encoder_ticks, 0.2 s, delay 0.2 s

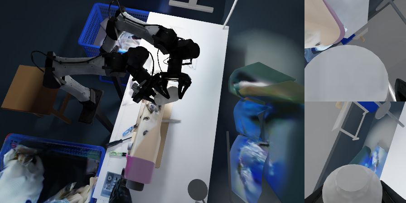R joints 18 76 71 -16 50 72, 398 -163 353, 81 -54 -23, -47 -37 -80, 51. L joints -17 116 119 -47 60 -102, 426 -126 326, 8 -94 -34, 80 -14 58, 91. Camera 422 -440 1064, -8 34 -94, 97 23 0
2257,2915,2860,1863,2614,2864,51,1851,3369,3408,1512,2730,888,91

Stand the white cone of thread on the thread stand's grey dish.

2193,2929,2862,1924,2546,2771,30,1880,3364,3429,1446,2752,933,92
